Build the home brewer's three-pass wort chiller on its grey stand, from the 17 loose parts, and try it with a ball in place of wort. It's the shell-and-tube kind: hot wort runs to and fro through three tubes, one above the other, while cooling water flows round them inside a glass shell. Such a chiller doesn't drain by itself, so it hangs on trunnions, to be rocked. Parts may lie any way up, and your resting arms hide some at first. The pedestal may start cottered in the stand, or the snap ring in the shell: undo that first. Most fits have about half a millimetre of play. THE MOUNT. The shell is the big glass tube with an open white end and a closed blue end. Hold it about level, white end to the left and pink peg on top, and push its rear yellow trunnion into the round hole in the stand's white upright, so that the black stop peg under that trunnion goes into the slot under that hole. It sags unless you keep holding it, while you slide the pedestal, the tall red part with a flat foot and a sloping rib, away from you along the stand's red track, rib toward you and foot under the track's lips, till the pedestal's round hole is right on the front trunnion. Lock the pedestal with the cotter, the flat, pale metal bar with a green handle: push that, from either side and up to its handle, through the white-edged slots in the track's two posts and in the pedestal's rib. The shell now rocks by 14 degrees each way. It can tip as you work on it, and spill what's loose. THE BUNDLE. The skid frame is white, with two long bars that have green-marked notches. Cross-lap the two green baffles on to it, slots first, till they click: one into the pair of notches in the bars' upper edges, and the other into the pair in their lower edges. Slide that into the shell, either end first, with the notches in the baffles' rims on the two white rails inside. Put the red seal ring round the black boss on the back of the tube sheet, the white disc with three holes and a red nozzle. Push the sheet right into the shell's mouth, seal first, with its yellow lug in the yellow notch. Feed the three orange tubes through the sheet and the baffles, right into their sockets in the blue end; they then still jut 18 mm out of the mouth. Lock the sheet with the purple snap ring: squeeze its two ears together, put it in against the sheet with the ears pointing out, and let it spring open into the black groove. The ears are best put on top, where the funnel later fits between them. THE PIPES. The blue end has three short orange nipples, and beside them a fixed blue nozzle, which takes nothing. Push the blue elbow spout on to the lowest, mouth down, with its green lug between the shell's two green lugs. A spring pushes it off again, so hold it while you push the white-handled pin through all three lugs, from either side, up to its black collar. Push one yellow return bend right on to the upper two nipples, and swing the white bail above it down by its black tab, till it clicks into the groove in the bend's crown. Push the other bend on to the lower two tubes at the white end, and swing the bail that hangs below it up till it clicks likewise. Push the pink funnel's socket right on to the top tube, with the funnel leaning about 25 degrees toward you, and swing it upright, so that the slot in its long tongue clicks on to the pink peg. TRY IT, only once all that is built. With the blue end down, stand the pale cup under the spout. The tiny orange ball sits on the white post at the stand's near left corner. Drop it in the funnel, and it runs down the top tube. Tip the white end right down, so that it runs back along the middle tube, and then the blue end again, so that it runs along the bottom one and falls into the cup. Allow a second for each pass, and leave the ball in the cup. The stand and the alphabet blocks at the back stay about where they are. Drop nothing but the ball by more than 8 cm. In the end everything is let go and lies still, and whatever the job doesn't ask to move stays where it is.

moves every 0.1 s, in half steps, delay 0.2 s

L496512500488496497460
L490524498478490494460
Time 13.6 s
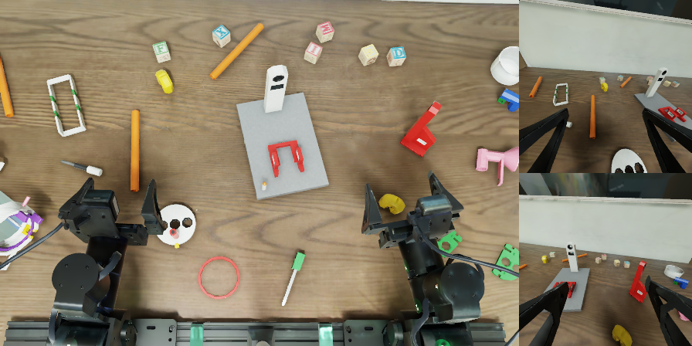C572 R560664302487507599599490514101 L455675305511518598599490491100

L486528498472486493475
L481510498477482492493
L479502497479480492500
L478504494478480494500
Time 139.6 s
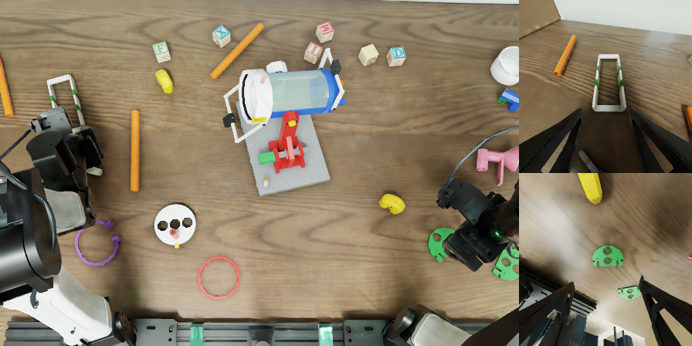C572 R597691285502600501573498568085 L412712343472555579594500534064

L503516526500506496500
L502516523500506496500
L507512514500506496500
L508508506500506496500
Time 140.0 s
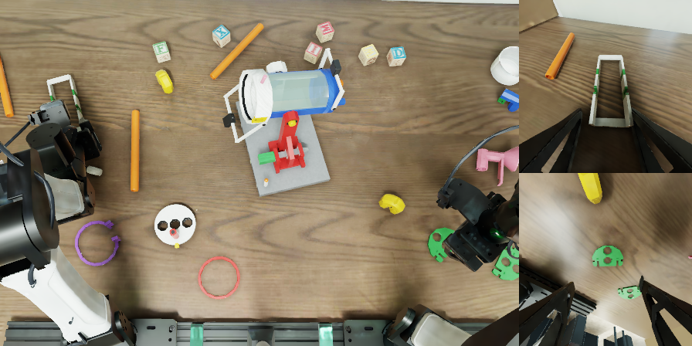C572 R597691285502600501573498568085 L411715348472555579594499534064

L510506502499506497500
L510504502501506498500
L510504502499506497500
L511506501499506497500
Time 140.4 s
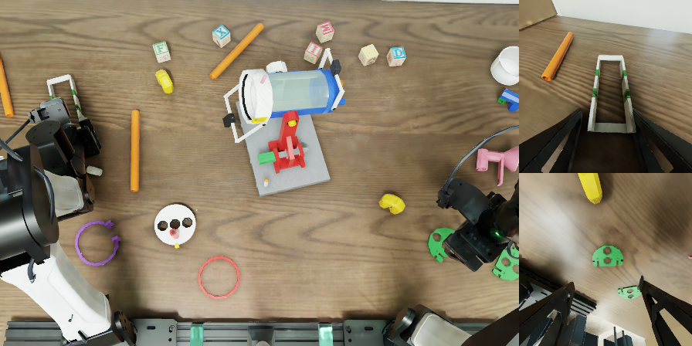C572 R597691285502600501573498568085 L410715349472554579594499534064

L511506501
L507506499
L505504498
L504502497
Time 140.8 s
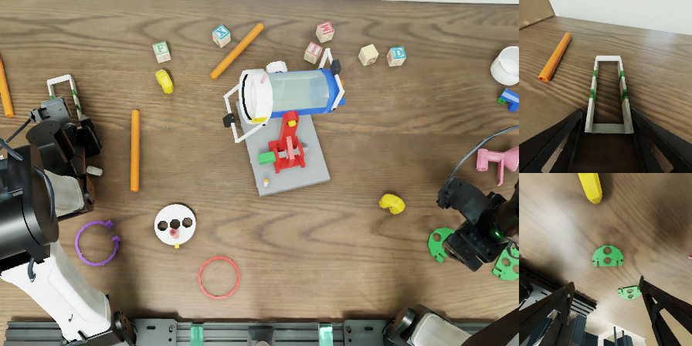C572 R597691285502600501573498568085 L411715349474555580595498532064

hold
hold
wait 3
L501502498500500500460
L501502498500500500460
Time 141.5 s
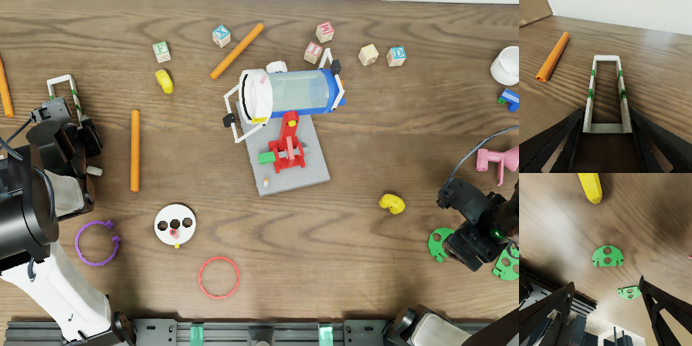C572 R597691285502600501573498568085 L412715349475555580595497531064

L501502498498500499460
L501502498498500499460
L501502498500500500460
hold
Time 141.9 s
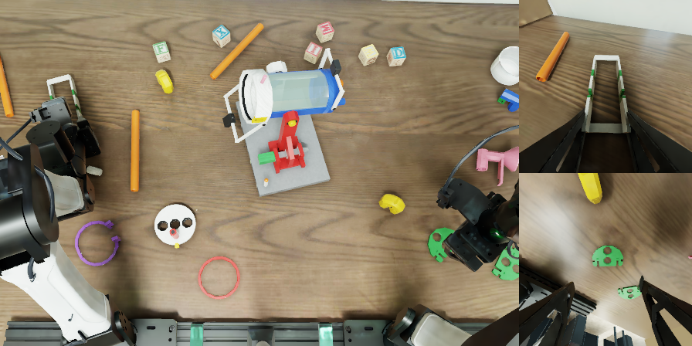C572 R597691285502600501573498568085 L412715349475555580595497531050

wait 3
R500504487502498514500
R499510473504498529500
R504514469524496547500
R502514472545492559500
R505516489565488551500
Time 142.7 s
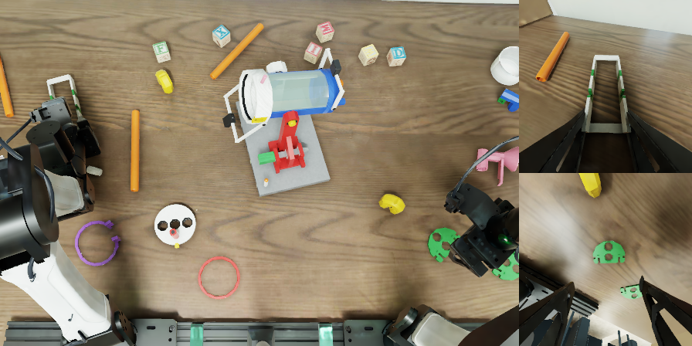C572 R600692280492600503576504564085 L412715349475555580595497531050

R506516510578486537500
R490522531561484520500
R476528542542484509500
R470516535524488505500
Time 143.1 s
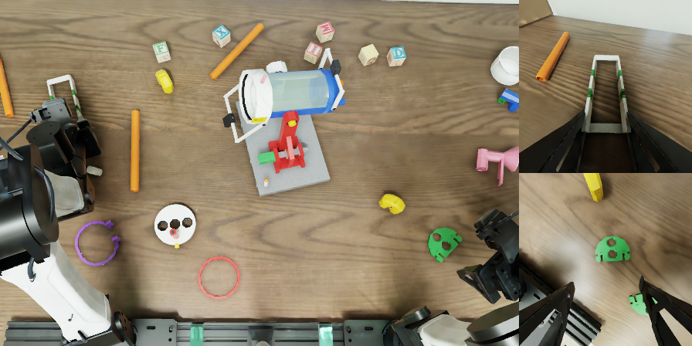C572 R604697276472591530577503563085 L412715349475554580595497531050

R476504522514492507500
R486498515511496505500
R490498513507496503500
R490498511507496503500
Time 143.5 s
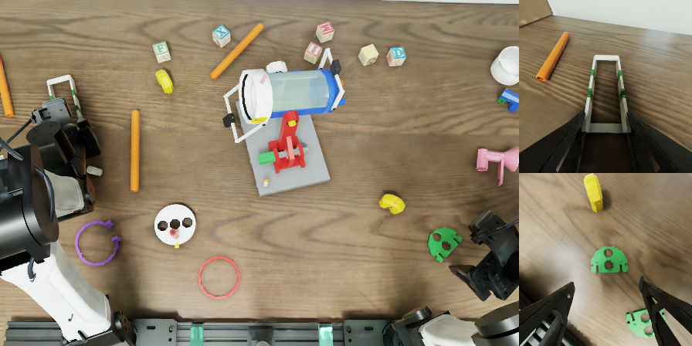C572 R602699278470588536575499567085 L412715349475554580595497531050

R490498511505496503500
R491498509505498503500
R493500506
hold
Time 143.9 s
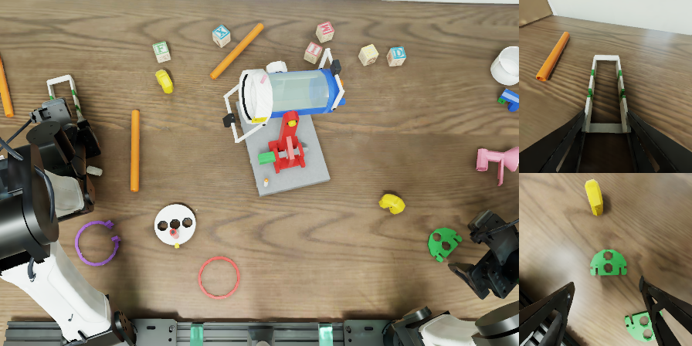C572 R601699279468587537574498567085 L412715349475554580595497531050

hold
hold
hold
hold
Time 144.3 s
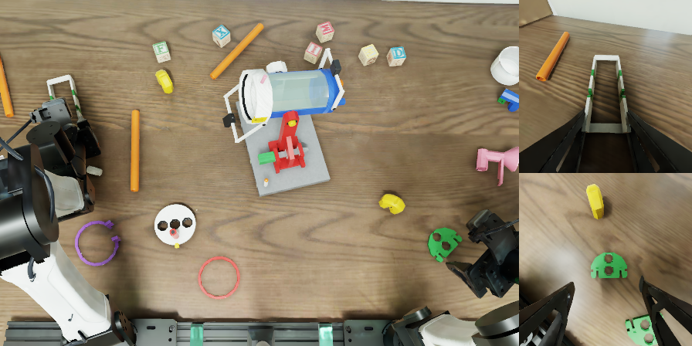C572 R601699280468587538574498567085 L412715349475554580595497531050

R496518509496500500500
R491536520
R484542519491502505500
R481540511490506506500
R488530507493508506500
R489522504493508506500
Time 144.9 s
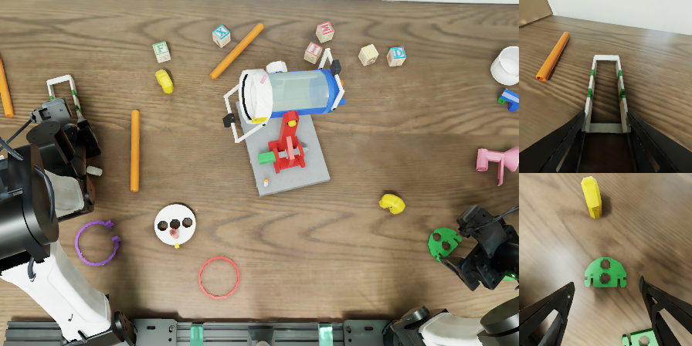C572 R599705284468587537572496570085 L412715349475554580595497531050

R492518503494506504500
R495518502496506505500
R493518501496506505500
R493520501496504505500
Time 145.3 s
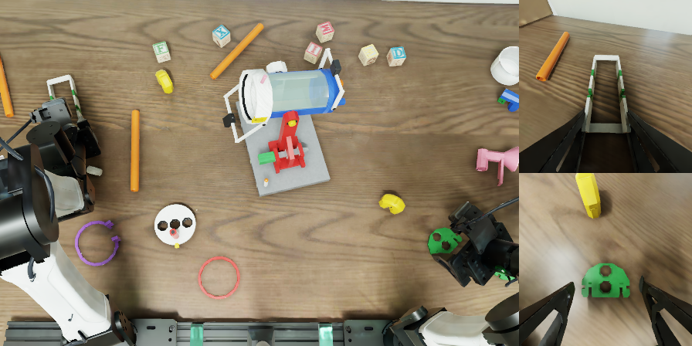C572 R598708285468587537572497569085 L412715349475554580595497531050

R493512501
R496508500496504503500
hold
hold
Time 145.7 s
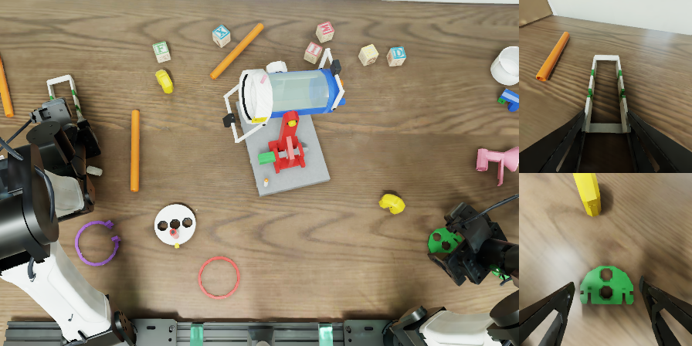C572 R597710285467587536573499569085 L412715349475554580595497531050

hold
hold
R501500498497502501460
R501500498497502501460
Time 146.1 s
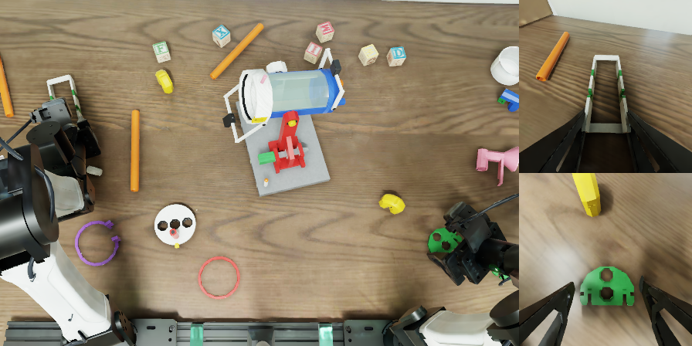C572 R597710285467587536573499568085 L412715349475554580595497531050

R501500498500502500460
R501500498500500500460
R501500498500500500460
hold
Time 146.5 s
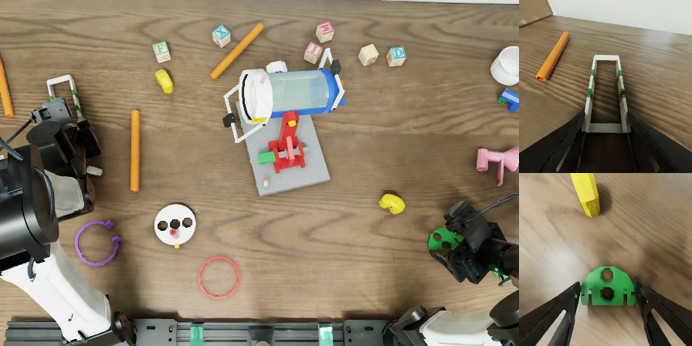C572 R597710285467587536574500567070 L412715349475554580595497531050

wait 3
R508480506502500496490
R515458511505500494490
R516444512506500492490
R523436517508500488490
R513454510505500494490
R503472504501500498490
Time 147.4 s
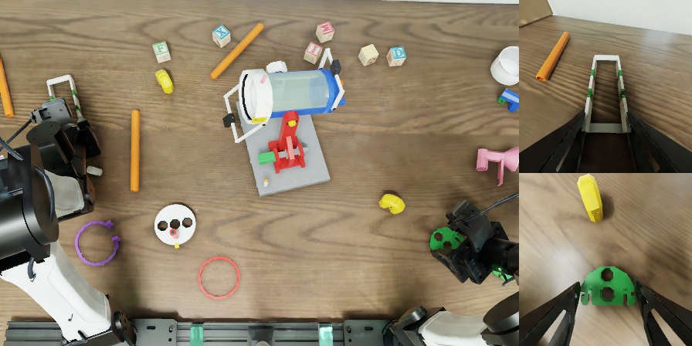C572 R596705285467587536574500567070 L412715349475554580595497531050

R503484504
R508484506
R512486508504500495490
R512486508504500495490
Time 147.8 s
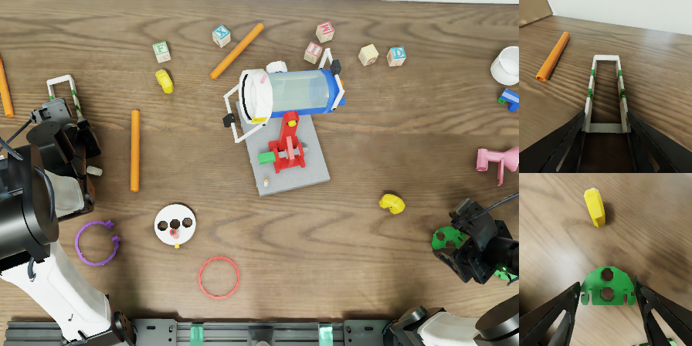C572 R596703285466587535574502567070 L412715349475554580595497531050

R512486508504500495490
R511486510504500495490
R509486509504500495490
R508490506
R505494504
R501496503
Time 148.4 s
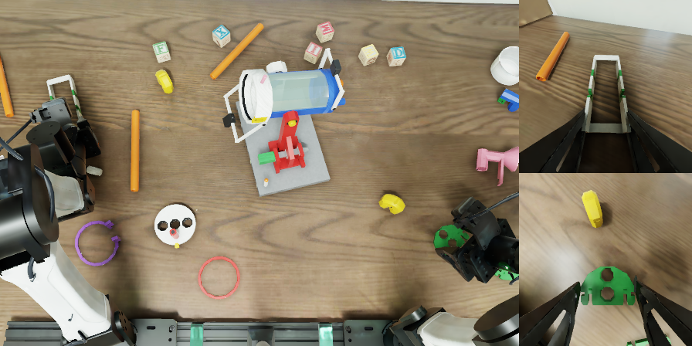C572 R597702285467587536574500567070 L412715349475554580595497531050

hold
hold
hold
hold
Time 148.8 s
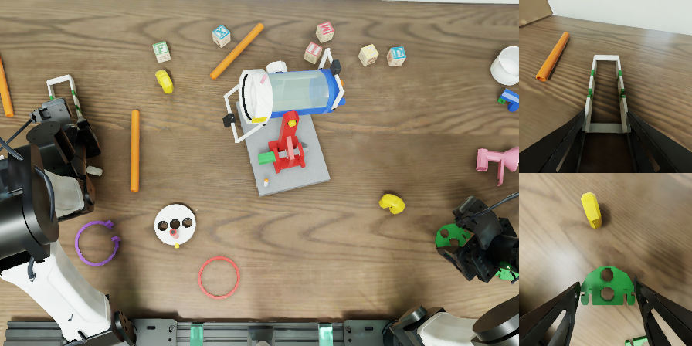C572 R597701286467587536574500567070 L412715349475554580595497531050

L500472500498502504490
L500444500499504506490
L533406514505518513490
L568378530510534520490
L602364533518552528490
L623358530523564535490
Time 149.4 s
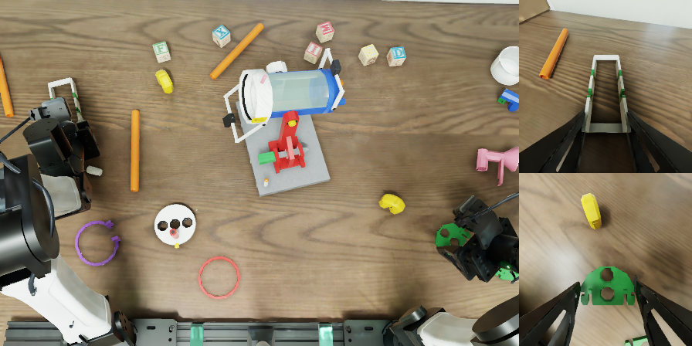C572 R597701286467587536574499567070 L416712346478560577596501526050

R497502521502512501490 L631358518526566539490
R494506541502522501490 L633362510527568542490
R482492584506542510490 L633354504533568542490
R466480610509558524490 L633352495538568542490
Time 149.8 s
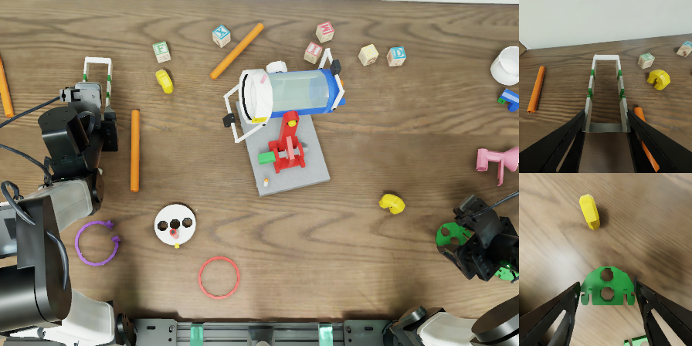C572 R598701289471587540576495565070 L435696348497553585599515494050

R442460623513568544490 L635356476539568543490
R423448625514572560490 L635362462541568544490
R400436612511566574490 L632368445544568547490
R388432600509560584490 L631374434546568548490
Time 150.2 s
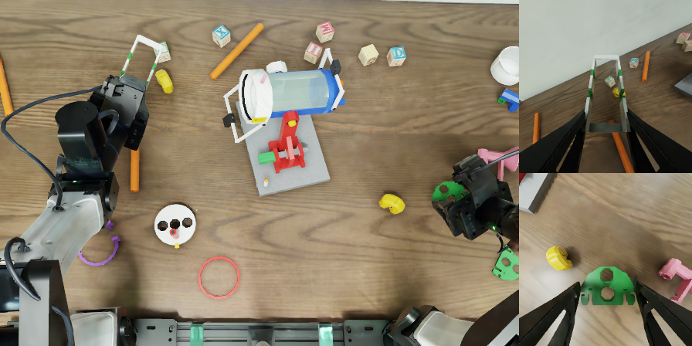C572 R593693312477578558589492546070 L455679346518542589587536465050

R376426579503548592490 L627382419551570551490
R370426564497540596490 L623386408556570551490
R361422545490528599490 L616398391559570552490
R358420532486520600490 L610408380565570555490
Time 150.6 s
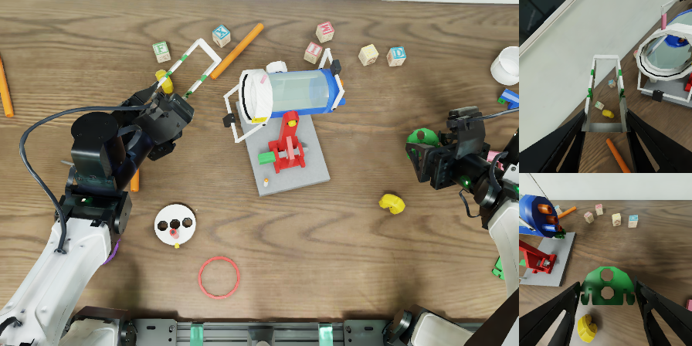C572 R576677331465559573594521528070 L474666335541533585559562448050

R359422513478510598490 L600418368571570556490
R363426499472502595490 L590426361576568554490
R378436486470496586490 L573420369578560546490
R393444478468494578490 L559412380578554537490
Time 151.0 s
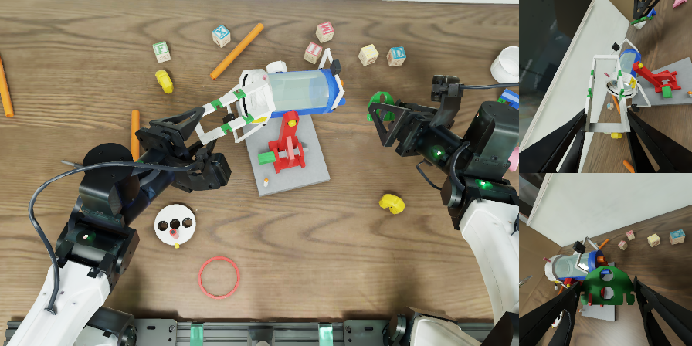C572 R554659337444537574575560527070 L489657317563526573519586453050

R387466468454488578490 L539430414561540525490
R376482463443480582490 L523448442548528516490
R364490442428470586490 L512462466531516508490
R362498428414462588490 L508466475521510501490
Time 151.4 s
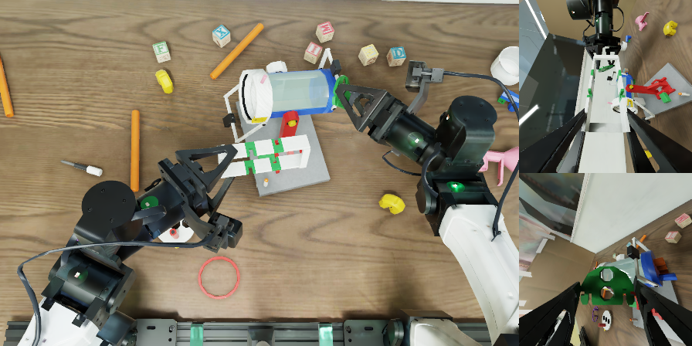C572 R535646334426518565544586527070 L496649305575518563495597477050

R389496412418462574490 L503468479514508498490
R418492403426466558490 L501470483512506497490
R461492419445482536490 L501468483511506496490
R486482436468492520490 L501468485511504496490
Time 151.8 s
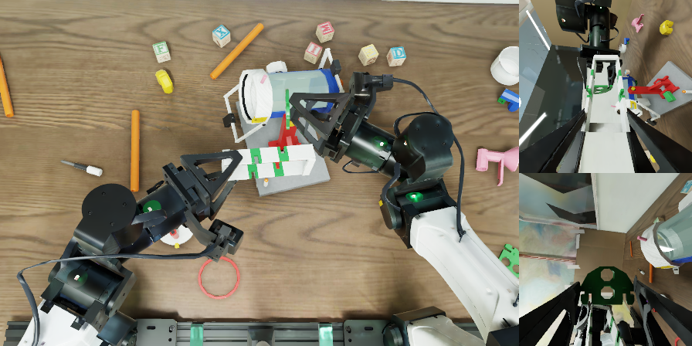C572 R516642322409502542503600503070 L497649304577518562492598482050

R500490467484500510490 L500474487509504495490
R498502486490502506490 L500484496
R497514496492502503490 L500490500
R498516499493504501490 L499492502
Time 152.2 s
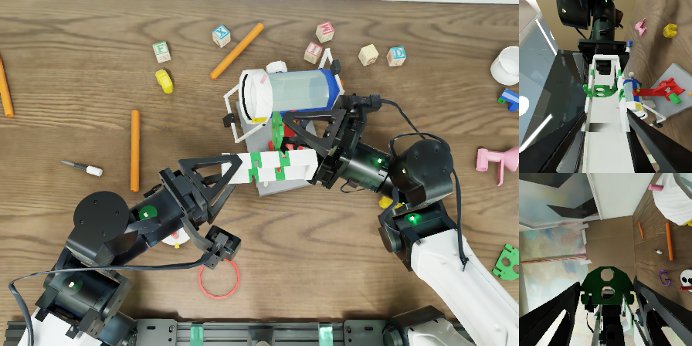C572 R515638314408498538495600492070 L497645302578513561493599487050

R498516499496504500490 L499492502
R498516499 L499492502
R498512499 L499494502
R501506503 L500492500
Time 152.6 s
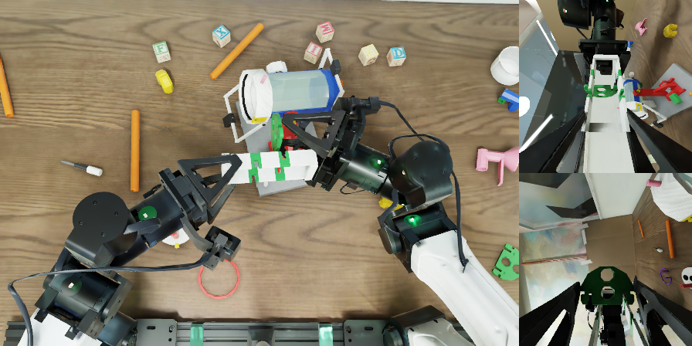C572 R514639314407499537495599489070 L497645302578513561493599487050

R505502504 L500494500
R503500504 L500494500
L500494500
L500496500
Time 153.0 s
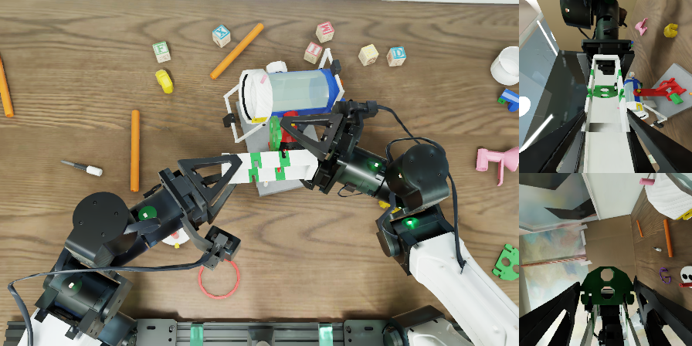C572 R514640314408499539495599489070 L497645302578513561494599487050

L500496500
L500496500
L500496500
hold
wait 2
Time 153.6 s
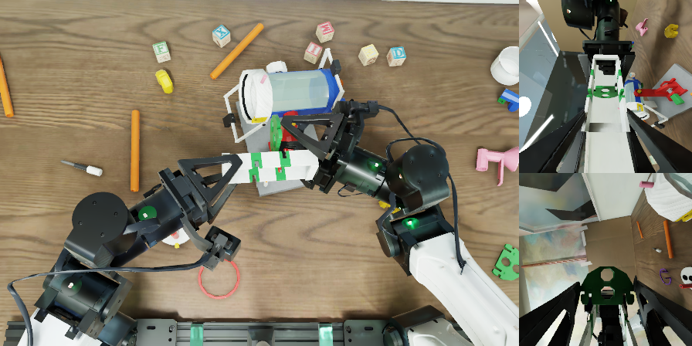C572 R514640314408499539495599489070 L497644302579513560494599487050

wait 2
R507498494
R512496488503502499490
R510496483
R506502483
R503506493
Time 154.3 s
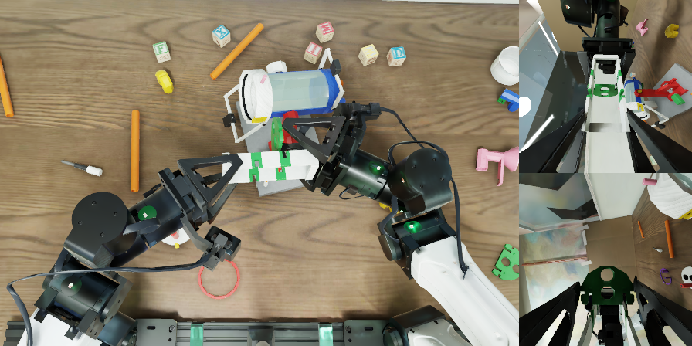C572 R515638312408498539494599492070 L497644302579513560494599488050

R502508501
R502508505
R502508505
R502508505
